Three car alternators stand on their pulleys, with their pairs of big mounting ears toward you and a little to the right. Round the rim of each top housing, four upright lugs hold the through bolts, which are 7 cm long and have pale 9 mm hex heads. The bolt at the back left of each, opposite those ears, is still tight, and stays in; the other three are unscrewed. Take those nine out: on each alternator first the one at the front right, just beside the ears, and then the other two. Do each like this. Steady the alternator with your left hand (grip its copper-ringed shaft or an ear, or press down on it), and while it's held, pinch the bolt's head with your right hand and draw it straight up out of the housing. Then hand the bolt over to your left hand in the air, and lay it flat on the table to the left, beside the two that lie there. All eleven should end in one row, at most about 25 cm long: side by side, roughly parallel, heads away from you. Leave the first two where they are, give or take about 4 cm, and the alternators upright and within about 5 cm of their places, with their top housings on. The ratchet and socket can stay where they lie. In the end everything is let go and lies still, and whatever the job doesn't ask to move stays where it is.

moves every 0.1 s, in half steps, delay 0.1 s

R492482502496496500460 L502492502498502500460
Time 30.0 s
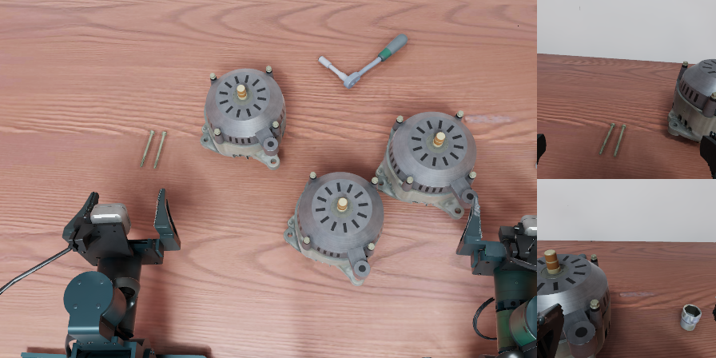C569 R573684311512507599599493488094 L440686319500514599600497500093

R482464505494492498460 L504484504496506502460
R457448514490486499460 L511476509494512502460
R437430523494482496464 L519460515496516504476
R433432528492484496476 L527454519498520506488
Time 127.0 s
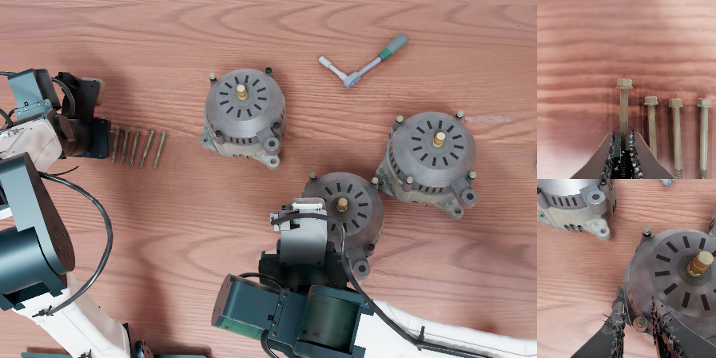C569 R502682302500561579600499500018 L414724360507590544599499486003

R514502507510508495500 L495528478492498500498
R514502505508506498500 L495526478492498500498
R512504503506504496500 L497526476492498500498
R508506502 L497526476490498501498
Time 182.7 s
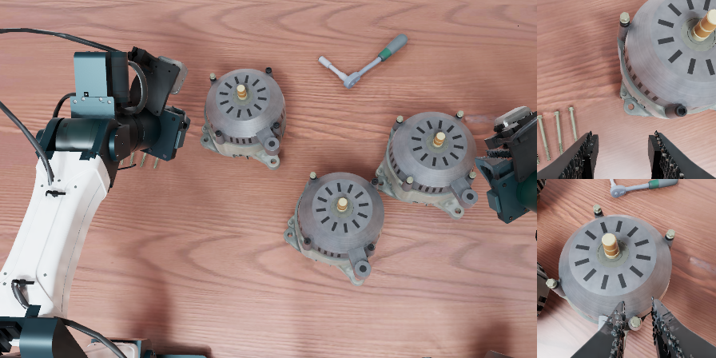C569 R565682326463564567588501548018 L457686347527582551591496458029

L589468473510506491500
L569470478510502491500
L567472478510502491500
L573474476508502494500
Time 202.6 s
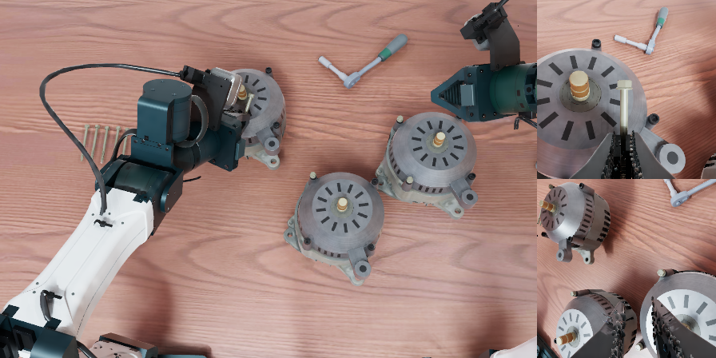C569 R549669344439570536579550535018 L480687347549562561585481451003

L444488509496502502498
R498498500502500500500 L445498511494502504498
R496496502 L436508509488502505498
R494494502504502500500 L423508514486498507498
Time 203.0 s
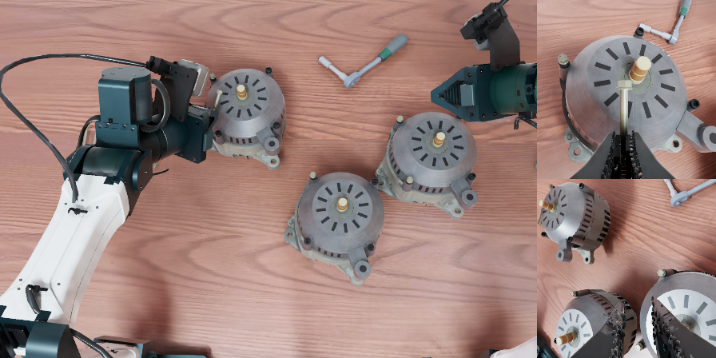C569 R549669344439570536579550535018 L470686349546566559587480454003

R496492502 L441502511492500506498
R492492496508504498500 L443502511494500506498
R487494491512506495500 L437508511492498508498
R485496481512508493500 L421514512488496509498
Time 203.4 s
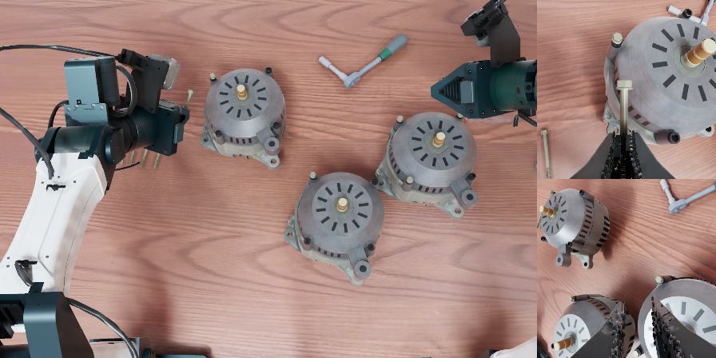C569 R548669345439569540579549537018 L457689351541574553589480460003

R489498477506508494500 L438510509492498508498
R492506472507512490500 L439510511494498508498
R492514468509514485500 L432514510493496510498
R490516460511516483500 L418522510489492513498
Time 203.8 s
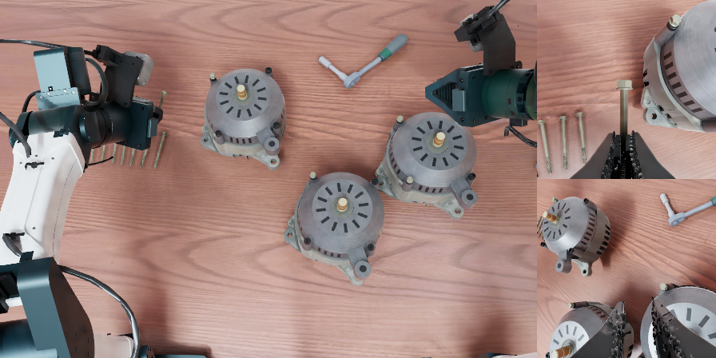C569 R547667344442567546581544539018 L448692353537579550591481464003

R494512468509516485500 L434518508491494513498
R498518468509518485500 L432522508491492515498
R500526466511522483500 L426526508491490517498
R498530460513524481500 L412534507487486519498
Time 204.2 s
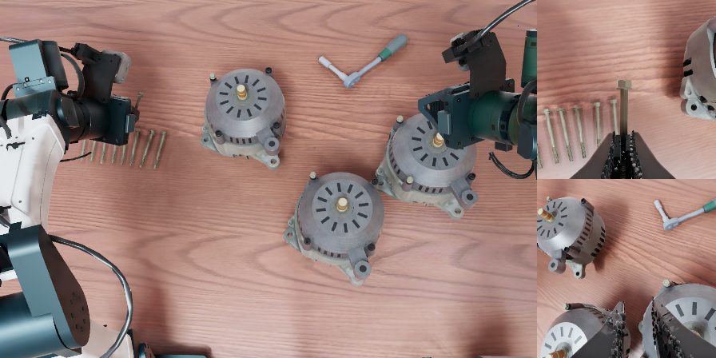C569 R544668339449566555586533540018 L436696355530584546594483469003

R502524468509522483500 L428528502489490517498
R508526470509524483500 L430530502491490517498
R510532469511524481500 L426534502491488519498
R508536462513526479500 L414542503489486519498
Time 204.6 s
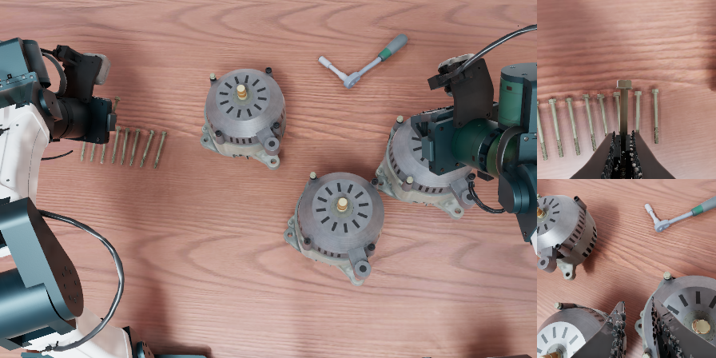C569 R541669334458564564590523537018 L425701356521588542596488475003

R510528471511524481500 L430536502491488517498
R515532473511526483500 L430536504493488516498
R517536475513528483500 L430540506495488518498
R518540469513530481500 L420550506495486518498
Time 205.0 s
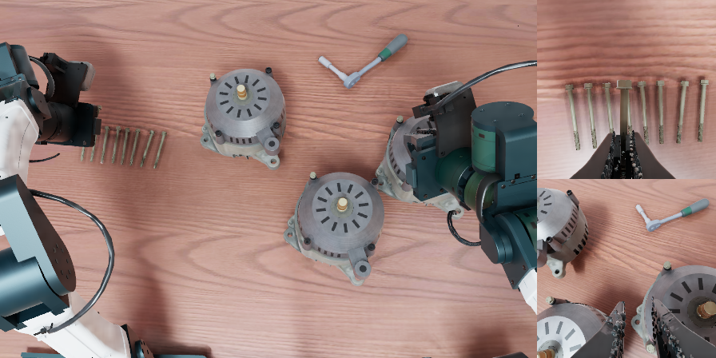C569 R539672329466561571593512533018 L415708357513591538598494482003

R521532477509528483500 L436542499495488516498
R525530485507528488500 L446544499497492512498
R526530491507526490500 L454542500500494508498
R523532489506524492500 L458548496498496504498
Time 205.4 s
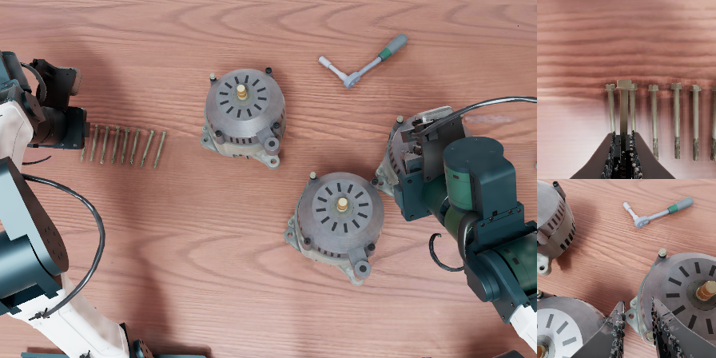C569 R538676325476559577596504527018 L406715359505592539599500486003

R524528491506522492500 L465548488
R522524491506520494500 L473542487496498502498
R520520491506518496500 L479534489
R518518493504514496500 L485526487
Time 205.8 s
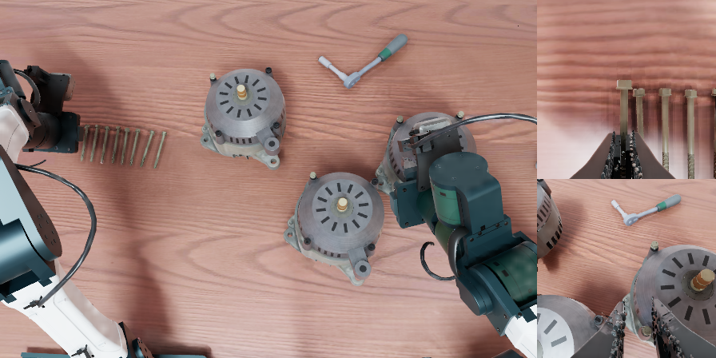C569 R539678324483558580598500522018 L400721360503592539599502487003

R518518495502514498500 L491528484498498498498
R518520497500512500500 L491528486
R516522499500512500500 L495534484500500494498
R516524499500512500500 L499538480498502492498
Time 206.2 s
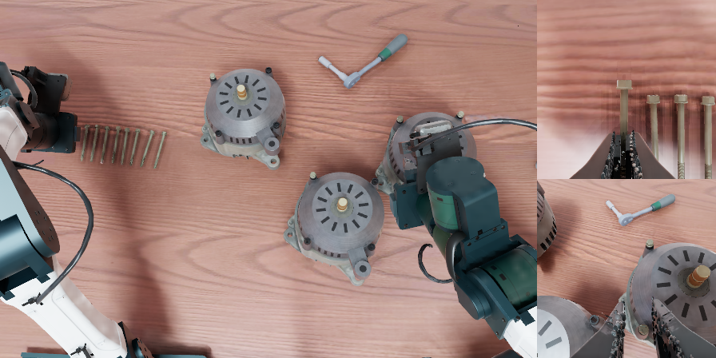C569 R540679324485557580598499519018 L398722361502591541599503488003

R518526499498512500500 L503538480497504490498
R518526497498512498500 L505530482498502492498
R516524497498510498500 L507522482498502494498
R516522497498510498500 L507518482498500494498
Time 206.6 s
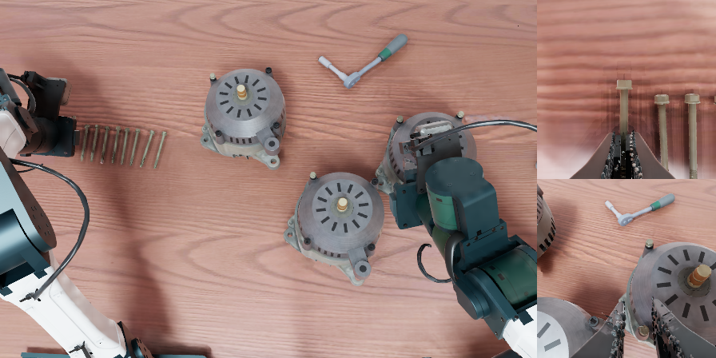C569 R540680325485557581598499518018 L398725361504591542599502486003

R516520497498510498500 L505518482496500494498
R516520497498510498500 L505518482496500496498
R516520497498510498500 L505518482
R514516499500508500500 L503516484
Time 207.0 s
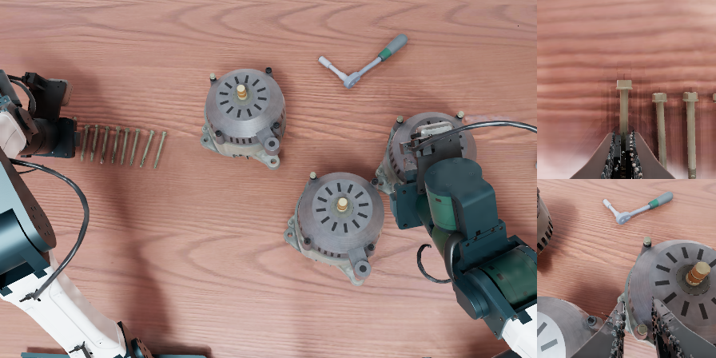C569 R541681324487558580599499517018 L398726360505591541599501486003

R510508499 L502508492
R504502500 L500502498
L502502498
hold
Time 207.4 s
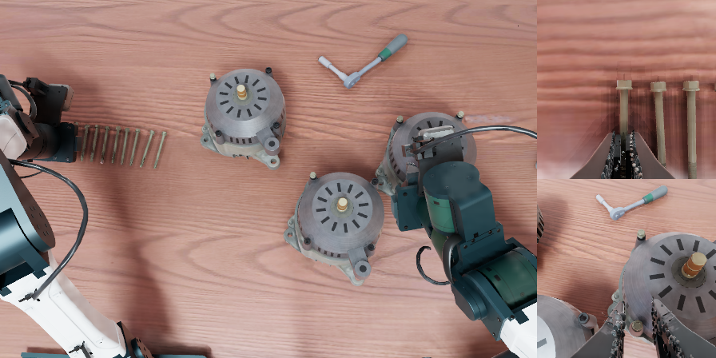C569 R542683324489558580599499515018 L398727359506591540599500486003

hold
hold
hold
hold
